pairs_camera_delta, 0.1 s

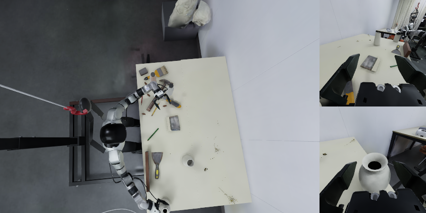R 39 713 1128, 90 40 16, -38 91 -15, 81. L 35 -4 1212, 49 87 -9, -87 48 -16, 82. Camera 1360, 1 -19 -98

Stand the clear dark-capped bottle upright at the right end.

R: position x=+0 y=+0 z=-5 rotation rx=-1.0 ry=-0.1 rz=-0.1 grip=+1 | L: position x=+0 y=+0 z=+0
